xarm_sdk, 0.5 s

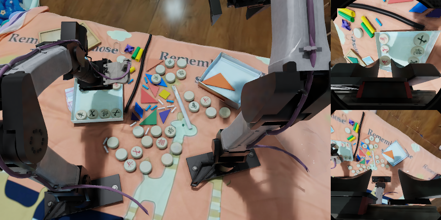R 276 -253 319, 45 -2 -89, -2 -100 1, 87. L 338 119 71, 25 -33 -91, -93 20 -32, 35. Camera -123 4 716, 43 -11 -90, -24 -97 0
right.set_servo_cartesian([276.0, -253.3, 319.2, 179.4, -27.0, -0.7])
right.set_gripper_position(850)
left.set_servo_cartesian([337.6, 119.1, 71.4, -160.6, -14.6, -107.1])
left.set_gripper_position(347)

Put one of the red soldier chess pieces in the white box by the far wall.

right.set_servo_cartesian([275.9, -253.2, 319.4, 179.4, -27.1, -0.7])
left.set_servo_cartesian([339.7, 130.0, 68.4, -160.0, -15.1, -106.8])
left.set_gripper_position(0)
